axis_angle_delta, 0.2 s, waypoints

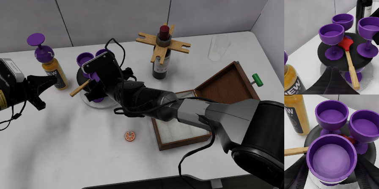R 399 85 166, 69 43 -58, 54 -84 1, 56. L 402 228 173, 59 -71 -40, -79 -61 -9, 0. Camera 17 1 694, 51 -5 -86, -10 -99 0

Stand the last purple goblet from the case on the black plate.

right position: 0.6 0.1 -0.3; rotation: 0.50 0.65 -0.57 0.9; gripper: 4.5
left position: 0.0 0.0 0.0; rotation: -0.14 0.99 0.09 0.1
